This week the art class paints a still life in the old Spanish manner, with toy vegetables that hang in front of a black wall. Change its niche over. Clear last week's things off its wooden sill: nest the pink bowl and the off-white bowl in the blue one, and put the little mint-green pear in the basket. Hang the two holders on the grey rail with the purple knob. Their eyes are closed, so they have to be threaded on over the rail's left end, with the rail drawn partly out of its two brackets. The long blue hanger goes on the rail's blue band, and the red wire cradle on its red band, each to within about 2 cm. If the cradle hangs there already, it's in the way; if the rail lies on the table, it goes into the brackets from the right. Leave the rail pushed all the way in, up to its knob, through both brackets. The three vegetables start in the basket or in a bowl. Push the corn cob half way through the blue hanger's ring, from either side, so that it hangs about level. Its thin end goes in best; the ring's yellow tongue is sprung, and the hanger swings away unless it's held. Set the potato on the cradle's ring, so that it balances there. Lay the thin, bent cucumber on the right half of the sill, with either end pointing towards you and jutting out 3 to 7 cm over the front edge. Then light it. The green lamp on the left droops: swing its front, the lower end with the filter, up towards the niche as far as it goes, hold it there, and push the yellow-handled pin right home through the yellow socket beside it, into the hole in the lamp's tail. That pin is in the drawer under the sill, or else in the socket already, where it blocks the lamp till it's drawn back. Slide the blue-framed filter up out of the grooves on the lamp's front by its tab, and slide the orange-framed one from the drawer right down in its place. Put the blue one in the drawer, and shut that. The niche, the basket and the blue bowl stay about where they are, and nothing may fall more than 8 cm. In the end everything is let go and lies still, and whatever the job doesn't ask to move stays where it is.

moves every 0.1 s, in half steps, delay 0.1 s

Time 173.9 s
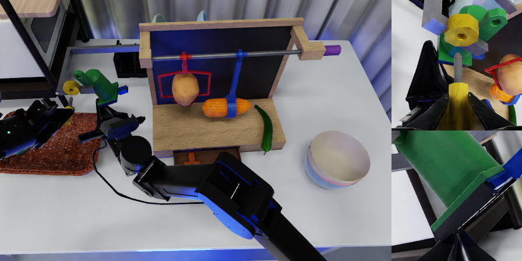C556 R440629357446472579569539561000 L438609331540549577571430508015

R544476508496518500500 L497490516
R542472508496518500500 L499492514
R540466508496516500500 L499492514
R536460508498514502500 L499492514
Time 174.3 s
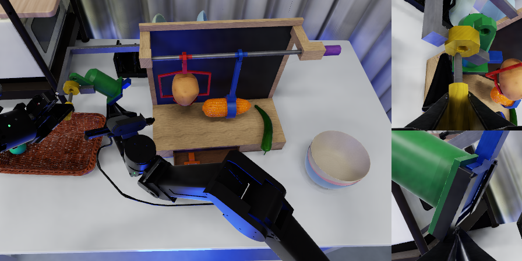C556 R446628358452477584574540554000 L437609333541550577571430508015

R534456506498512502500 L499492514
R526462505498510502500 L499492516
R520470505498508500500 L497492518
R514482503500506502500 L497490518
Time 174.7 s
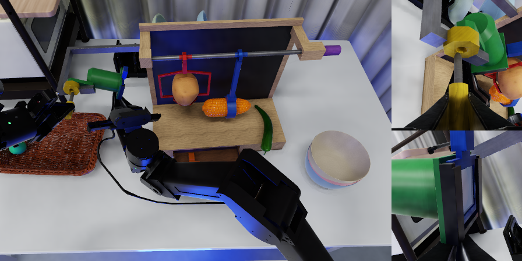C556 R451622359457479588578540547000 L438609334542550575570429508015

R510486503 L495490516
R508486502 L495490520506498502490
R508486502 L495490522506498502490
R508486502 L494490528506498502490
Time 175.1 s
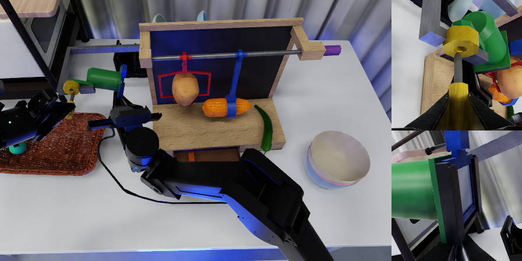C556 R452622359458480589579540546000 L438609334543551575570429508015

R506486502 L492490532508498502490
R506486500 L490490536508498502490
R506488500 L488488537508496502490
R504488500 L488488539510494505490
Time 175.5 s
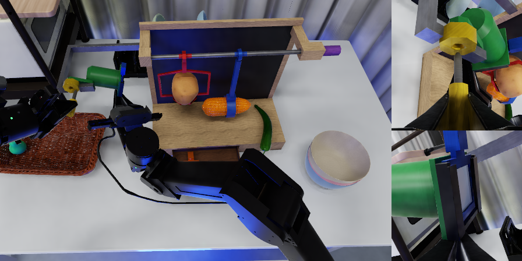C556 R452622359459480589579540546000 L438609336545551573569428508015

R504488500 L486488537510494505490
R504490500 L486488535510494505490
R504490500 L486488533510494505490
R504490500 L484488529510494505490
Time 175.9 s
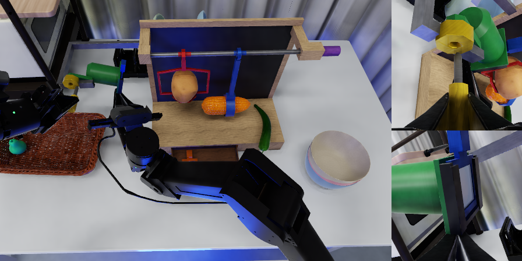C556 R452622359459480589579541546000 L438609338545551573569428508015

R504490500 L485488525508494504490
R504496500 L487490523508494504490
R502502500 L487490521510494507490
R502510500 L487490519510494507490
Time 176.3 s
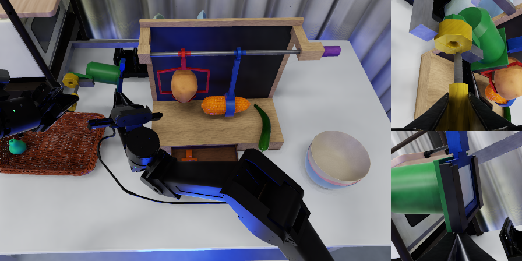C556 R453621359459479589579541546000 L438609339545551573569428508015

R500516500 L487490519510492505490
R500516500 L487490519510492505490
R498514502 L487490519508494504490
R498510502 L485490519508494504490
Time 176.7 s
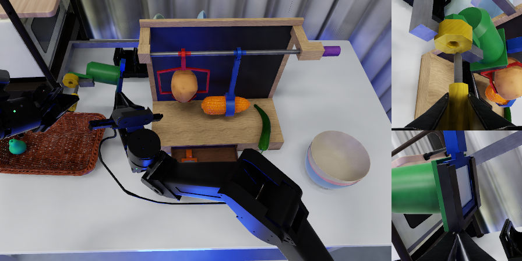C556 R453622359460478589578542546000 L438609339545550574569428507015

R498510502 L487490519508494504490
R498510502 L487490519508494504490
R498510502 L487490519508494504490
R498508502 L487490519508494504490
R498508502 L487490519508494504490
R500506500 L487490519508494504490
R500506500 L487490519508494504490
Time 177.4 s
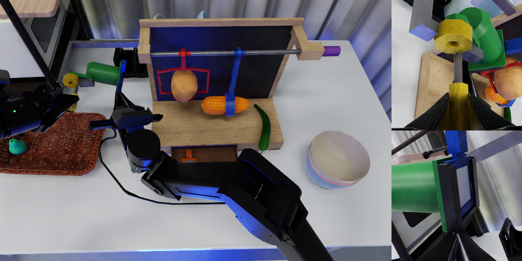C556 R453622359460478589579542546000 L438609339545550574569428507015

R500506502 L487490519508494504490
R500506500 L487490519508494504490
R500506500 L487490519508494504490
R500506502 L487490519508494504490
R500506500 L487490519508494504490
R500506500 L487490519508494504490
R500504502 L487490519508494504490
R500504502 L487490519508494504490
R500506502 L485490515508494504490
R500506502 L483490511508496504490
R500504502 L484490505508496504490
R500504502 L482492501506498504490
R500506502 L486494501
R500506502 L490498495
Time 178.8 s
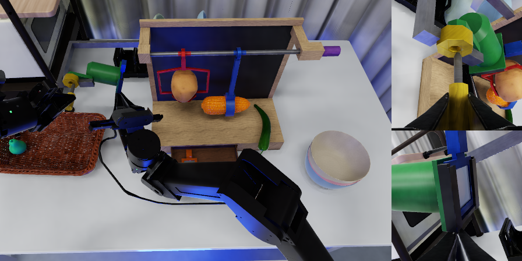C556 R453622359460478589579542546000 L437608339544549575570429506015

R500506502 L493498490500502500490
R500504502 L495500490
R500506502 L499502490
R500504500 L501502490
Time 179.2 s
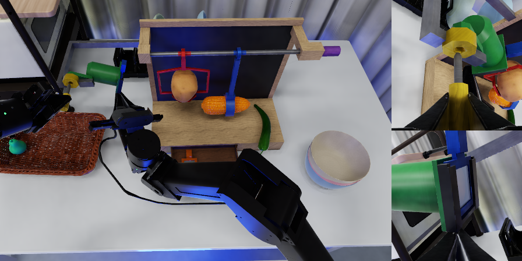C556 R453622359460478589579542546000 L435608338543549576570429506015

R500504500 L500502492
R500504500 L502502494
R500504500
R500504500
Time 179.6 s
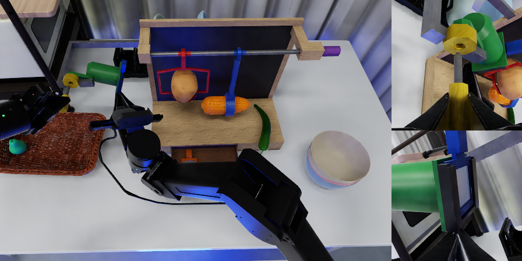C556 R453622359460478589579542546000 L435608337544549575570429505015

R500504500
hold
hold
hold
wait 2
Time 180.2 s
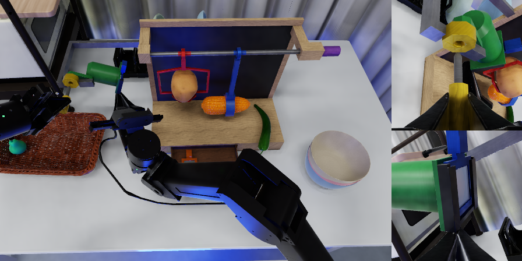C556 R453623359460478589579541546000 L435608336544549575570429505015

hold
L500500504
L500500506
L500500508
L499496512502502500490
L499494514
L499490516
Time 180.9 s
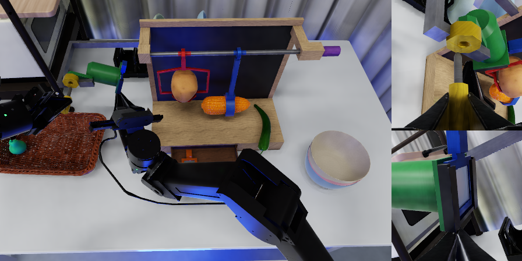C556 R453623359460478589579541546000 L435609337545550574570429506015

L499490514
L499490514
L499490514
L497490516
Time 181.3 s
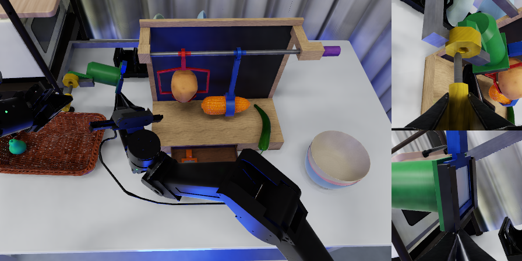C556 R453623359460478589579541546000 L435609339546550573570429506015

L497490516
L497490516506498502490
L497490516506498502490
L495490516506498502490
L495490516506498502490
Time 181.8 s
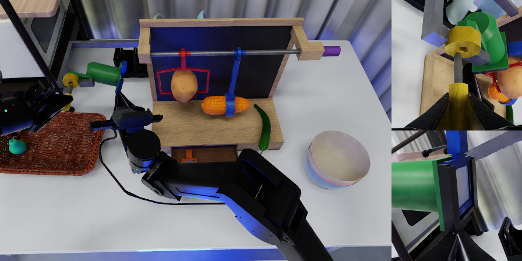C556 R453623359460478589579541546000 L435609339546551573569428506015

L497490516508498502490
L497490516508498504490
L497490516508498504490
L495490516508498502490
L495490516508498502490
L495490516508498502490
L495490516508498502490
L497490516508498502490
L497490514508498502490
L495490514508498504490
L495490512508498502490
L495488510508498502490
L495488510508498502490
L496488508506498502490
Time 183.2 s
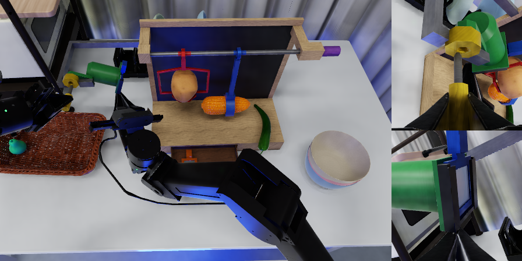C556 R453623359460478589579541546000 L435609339546551573569428506015

L496488508506498502490
L496488508506498502490
L496488508506498502490
L496488508506498502490
L496490508506498502490
L498490508506498502490
L498490508506498502490
L498490508
L498490508
L498490508
L498490508
L498490508
L498490506
L498492506
L498492506
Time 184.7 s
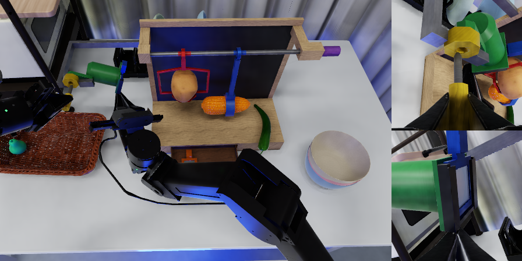C556 R453623359460478589579541546000 L435608339546551573570428506015

L496492506
L496492506
L498490506
L498490506506500502490
L496488506506500502490
L496486506508500502490
L496486506508500502490
hold
L500498502
hold
L500498506
L500500508
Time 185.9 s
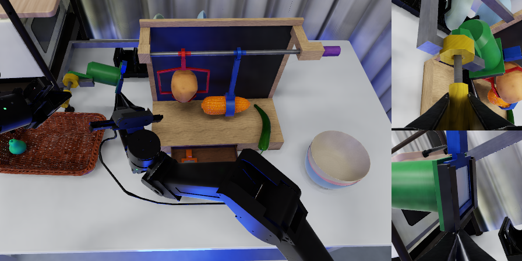C556 R453623359460478589579541546000 L435607340545549575570429505014

L500500508
L500498506
hold
hold
